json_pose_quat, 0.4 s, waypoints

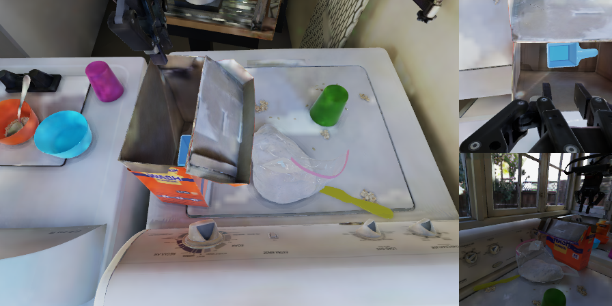R 641 159 283, 2 13 -99, 99 13 4, 31. Camera 917 332 547, -44 -11 -89, -23 97 0
{"arm": {"position": [0.641, 0.159, 0.283], "rotation": [0.034, -0.656, -0.752, -0.055], "gripper": 0.031}}

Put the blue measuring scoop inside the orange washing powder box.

{"arm": {"position": [0.639, 0.160, 0.285], "rotation": [0.034, -0.657, -0.751, -0.056], "gripper": 0.032}}
